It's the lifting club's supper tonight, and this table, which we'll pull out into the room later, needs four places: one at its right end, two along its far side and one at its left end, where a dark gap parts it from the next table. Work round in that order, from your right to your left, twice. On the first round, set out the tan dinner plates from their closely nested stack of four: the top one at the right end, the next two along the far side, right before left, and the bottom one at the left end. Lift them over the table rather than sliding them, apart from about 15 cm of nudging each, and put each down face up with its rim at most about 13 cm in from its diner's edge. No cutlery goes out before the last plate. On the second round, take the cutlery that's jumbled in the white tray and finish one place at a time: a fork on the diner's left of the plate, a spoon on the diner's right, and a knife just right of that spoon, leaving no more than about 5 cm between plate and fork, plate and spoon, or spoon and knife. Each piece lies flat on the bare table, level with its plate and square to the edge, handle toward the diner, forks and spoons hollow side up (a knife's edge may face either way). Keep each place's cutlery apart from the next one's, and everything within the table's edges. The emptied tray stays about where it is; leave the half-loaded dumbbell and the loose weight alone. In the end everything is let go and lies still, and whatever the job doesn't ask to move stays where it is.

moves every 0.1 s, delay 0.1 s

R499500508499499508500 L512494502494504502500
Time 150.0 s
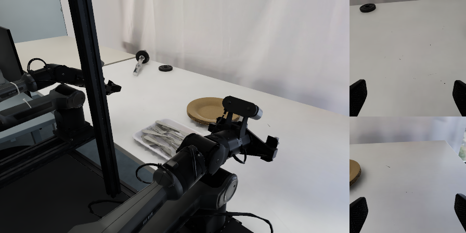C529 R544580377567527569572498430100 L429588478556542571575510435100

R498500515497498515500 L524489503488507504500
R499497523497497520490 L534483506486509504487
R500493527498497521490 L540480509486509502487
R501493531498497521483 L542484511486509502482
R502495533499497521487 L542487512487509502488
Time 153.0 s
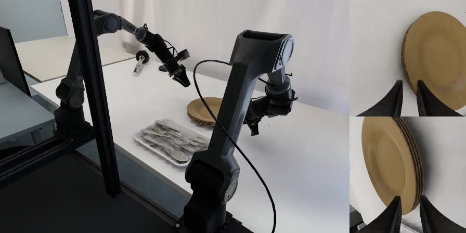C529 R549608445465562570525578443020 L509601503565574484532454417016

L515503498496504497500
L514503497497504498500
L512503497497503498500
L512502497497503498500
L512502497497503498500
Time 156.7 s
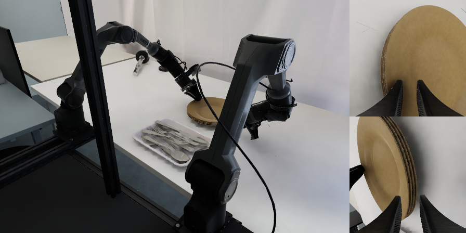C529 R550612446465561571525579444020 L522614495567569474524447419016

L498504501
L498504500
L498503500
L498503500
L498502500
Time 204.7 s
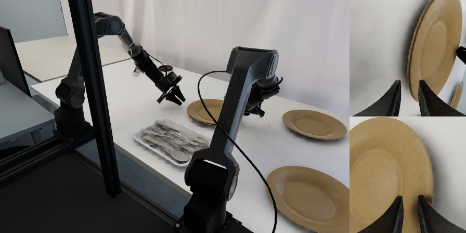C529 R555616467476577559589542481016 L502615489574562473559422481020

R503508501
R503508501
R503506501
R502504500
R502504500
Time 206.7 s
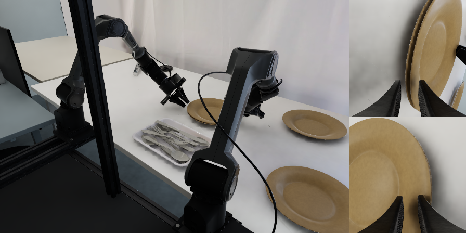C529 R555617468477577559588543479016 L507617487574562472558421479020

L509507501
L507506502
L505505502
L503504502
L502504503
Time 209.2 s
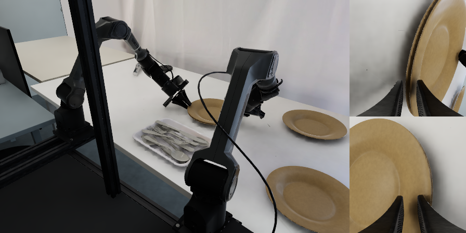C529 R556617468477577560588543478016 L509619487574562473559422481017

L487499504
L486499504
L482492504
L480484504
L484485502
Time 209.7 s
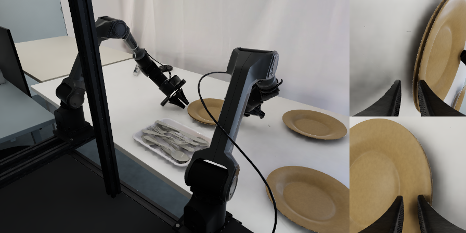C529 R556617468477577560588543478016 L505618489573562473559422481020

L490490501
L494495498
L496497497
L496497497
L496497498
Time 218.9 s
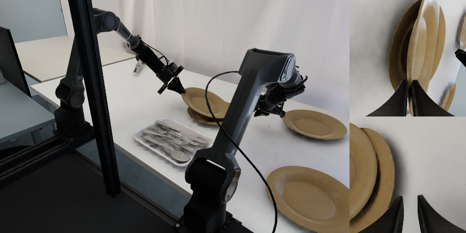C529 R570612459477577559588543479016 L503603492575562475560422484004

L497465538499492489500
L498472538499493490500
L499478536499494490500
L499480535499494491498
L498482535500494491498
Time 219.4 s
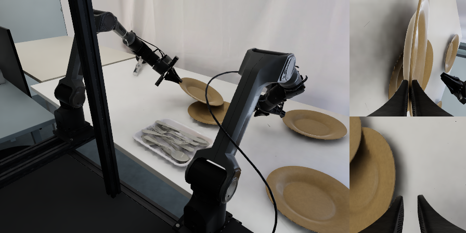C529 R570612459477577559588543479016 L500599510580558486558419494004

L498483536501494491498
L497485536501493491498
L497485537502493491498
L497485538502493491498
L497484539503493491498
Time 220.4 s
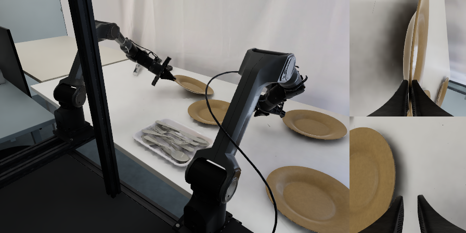C529 R570612459477577559588543479016 L493607541584553507553415509004

L498504514503498499498
L500506506503500501498
L499510502501501506498
L497514502500501510498
L496516500500501513498
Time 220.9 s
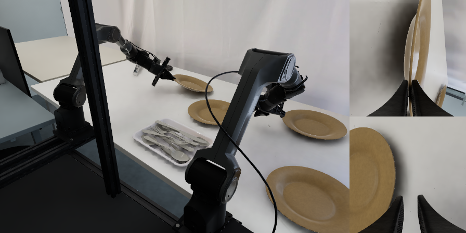C529 R570612459477577559588543479016 L493609546584553510552415509004

L495518499499500512498
L495520497499500513509
L495520497498501513500
L495519496498501513500
L498510495498502511500
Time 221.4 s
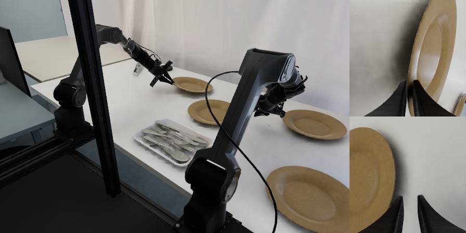C529 R570612459477577559588543479016 L491616547574567510566426511007

L501502495499503506514
L502500495499503503507
L503498495500503500513
L506489497501502497509
L506487497501503497505
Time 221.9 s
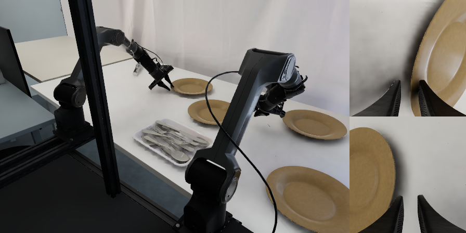C529 R570612459477577559588543479016 L489622546566574508573433513023

L506487496501503497500
L506486496501503497500
L506486496501503497500
L506486496501503497500
L506487497501503497500
L505487498501502497500
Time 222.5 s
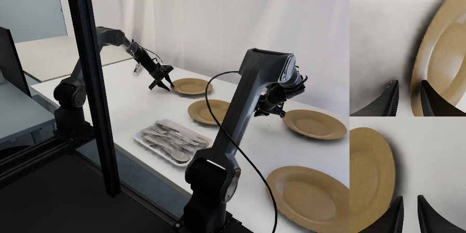C529 R570612459477577559588543479016 L489622546566574509573433512025

L504489498
L502492499
L501496499
hold
hold
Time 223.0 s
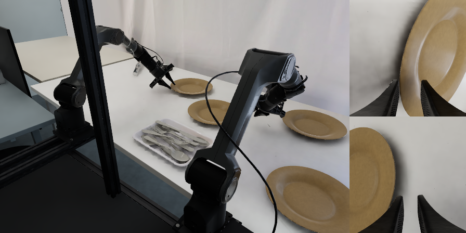C529 R570612459477577559588543479016 L490619546568573508572431510025

hold
R490493494499499498500 L489500499
R480485488498497496500 L479500497
R472481483498496495500 L473493491500502500500
R470481481498495493500 L471486487500503501500
R470483480498495493500 L485487477500506501500
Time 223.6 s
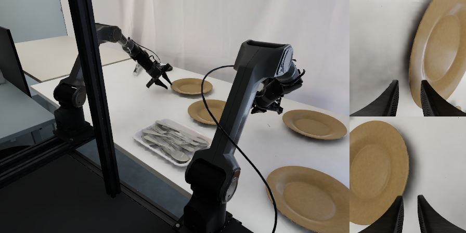C529 R564606455477578558589541481016 L485617544569572507572431509025

R471484480498495493500 L499491469499509501500
R472485479498496493500 L508498463499511501500
R472485479498496492500 L513501461499512502500
R471486479498496492500 L516503459499513502500
R472486478498497493500 L517503460499513501500
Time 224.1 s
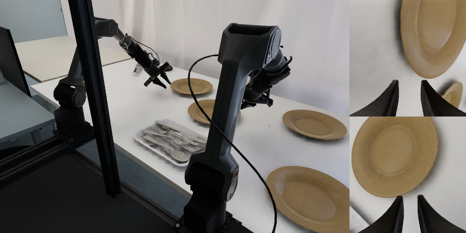C529 R551597447479581555593533487016 L486613532569572498572431501025

R472487477499497493500 L516504460500513501500
R472487477499497494500 L515504462500512501500
R472488477499497493500 L515504462500512501500
R473489477499497493500 L516503462500512500500
R473489476500497493500 L516504462499512500496
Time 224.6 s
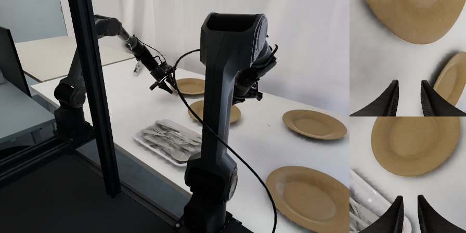C529 R538589437482582554596526493016 L493613516567573486572432487025

R474489476500497494500 L516504462499511500500
R474490475501496494500 L516504461499511500500
R474490475501496494500 L516504461499512500500
R473491474501496494500 L515504461500512500500
R474491474501496494500 L515504461500512500500
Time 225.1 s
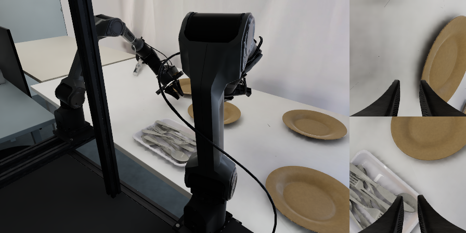C529 R525582426485582555598518500016 L501614500564572475568431475022

R474492473502496494500 L509504474499508500500
R475492472502496494500 L504503487499503500500
R475493471502496494500 L499503497
R475494471502495494500 L498503499
R476495470503495495500 L498503500
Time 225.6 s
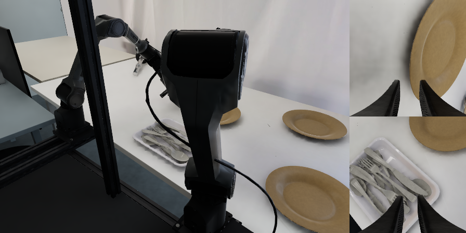C529 R514577415487581558599510508016 L504614492562572469565431470022

R476495469503494495500 L498503500
R479497470502494496500 L499502500
R483498473502495497500 L499502501
R487499477501496497500
R492501486501498498500
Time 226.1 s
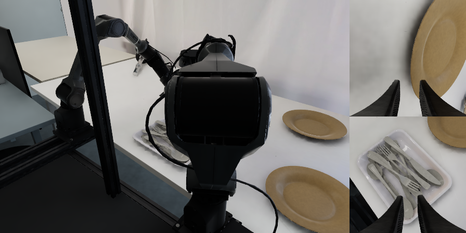C529 R504573403486578561598504517016 L504615492562572469565431470022

R495502489500498498500
R496502489500498498500
R496501489
R496501490500499498500
R497502492501499499500
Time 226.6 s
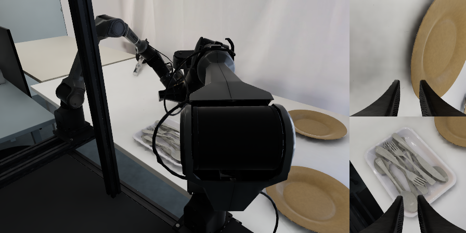C529 R501572398485576563598502521016 L504615492562572469566431470022

R498502493
R498502493500498498500
R498502494
R499502496
R501503498
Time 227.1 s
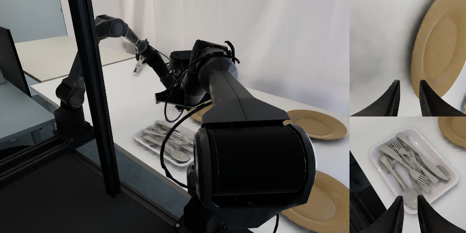C529 R499571394484575564597501524016 L504615492562572469566431470022

R502503500
R502503501
R502503501
R502503501
R502502501
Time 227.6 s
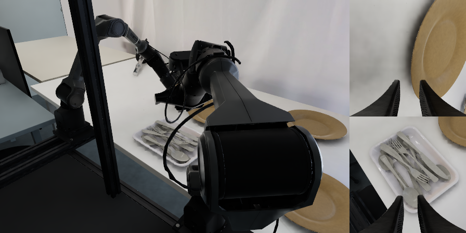C529 R499572394484575564597501524016 L504615492562572469566431470022

hold
hold
hold
L507506500
L514511500
L516512500
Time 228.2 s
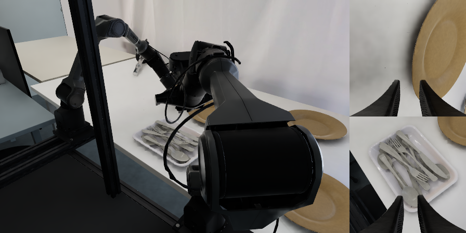C529 R499572394485576563597500524016 L504616492562572469566431471022

L517510498
L516507496
L515505495
L511503496
L510502497
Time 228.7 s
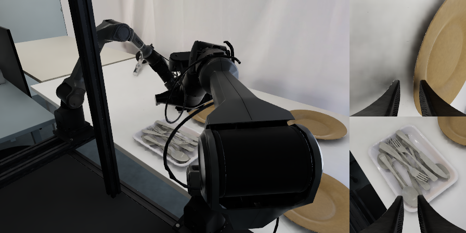C529 R499572394485576563597500524016 L509621491562572469566431470022

L510502497
L511502497
L512503496
L510502496
L508500497
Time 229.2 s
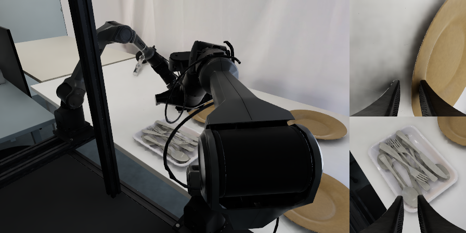C529 R499572394485576563597500524016 L511622490562572469566431470022

L506500498
L505500498
L504500498
L504500498500500500479
L503499499500500500479
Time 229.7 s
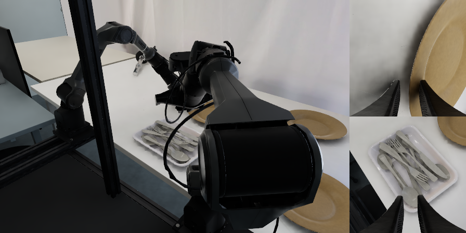C529 R499572394485576563597500524016 L513622490562572469565431470017

L501501500500500500489
L498504500500500501490
L498504500500500501490
L498503500
L498503500
L499503499
L499503499
L499502499
L499502499
L499502499
L499502499
L499502499
L499502499
L499502499
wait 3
L503487498
L507473496
L511460495
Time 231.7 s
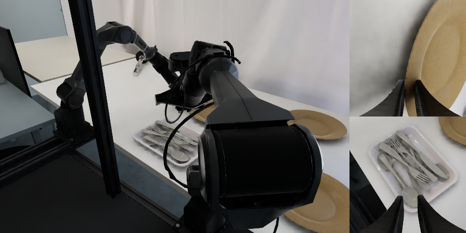C529 R499572394485576563597500524016 L514621490562572469565430470012

L511460497
L513452497501501497490
L515444497501501496491
L516438496502501496492
L513446496502501495493
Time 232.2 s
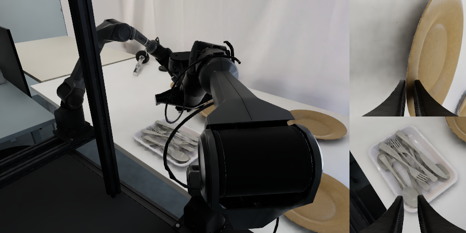C529 R499572394485576563597500524016 L516611488560574469569433472008

L502449506502499494494
L491450515501496493495
L489454518501496493500
L483456524502494493500
L479459526501493493497
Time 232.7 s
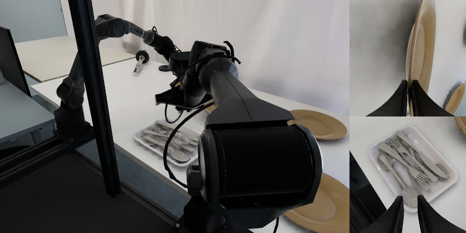C529 R499572394485576563597500524016 L516600491563572471568431475005

L474462528501491493497
L472463530501491492498
L472465530502491492498
L473463529503491491498
L474462527503491491498
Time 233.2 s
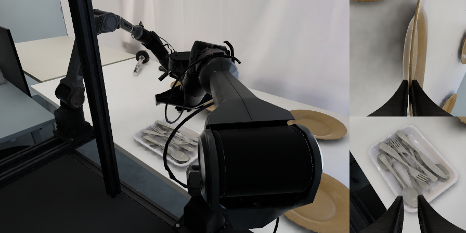C529 R499572394485576563597500524016 L503596503567572479571430487004

L473463526504491491498
L473465526504491491498
L472466526504492491498
L471467526504491491498
L470468525505491492498
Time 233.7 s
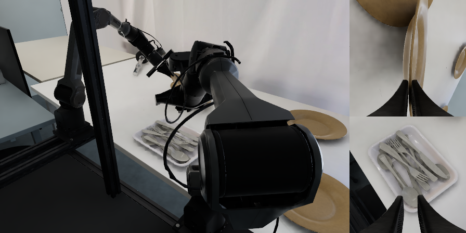C529 R499572394485576563597500524016 L489593514571570489570429499003

L470469523505491492498
L470470523505491492498
L469471523506491492498
L468471522506491492498
L468472522506491493498
